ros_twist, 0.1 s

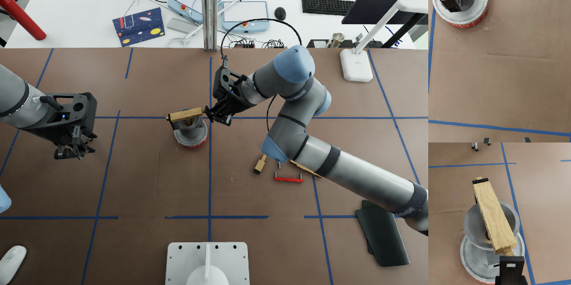R 536 -19 149, 9 57 -82, 99 -13 2, 23. L 402 318 231, 0 0 -100, -100 -8 0, 40. Camera 227 -15 696, 35 -1 -94, -1 -100 1

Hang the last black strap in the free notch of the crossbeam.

right_twist: {linear: {x: 0.004, y: 0.000, z: -0.003}, angular: {x: 0.11, y: 0.02, z: 0.14}}
right_gripper: {position: 0.000}
left_twist: {linear: {x: 0.000, y: 0.000, z: 0.000}, angular: {x: 0.00, y: 0.00, z: 0.00}}
left_gripper: {position: 0.040}
